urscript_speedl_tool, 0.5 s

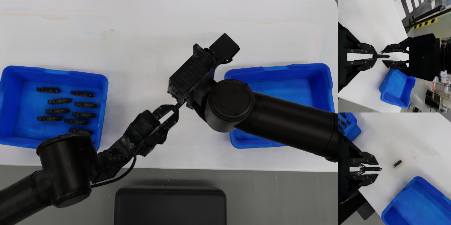R 46 726 146, 0 100 0, 71 0 -71, 29. L 9 736 109, 56 61 56, 70 0 -71, 13. Camera 851, 0 99 14, 100 0 0

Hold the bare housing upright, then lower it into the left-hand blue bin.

speedl(in_tool([0.001, 0.000, -0.065, 0.00, 0.00, 0.00]), a=5) # right
rq_move(180) # right
speedl(in_tool([-0.002, 0.001, -0.002, -0.11, 0.00, 0.08]), a=5) # left
rq_move(255) # left
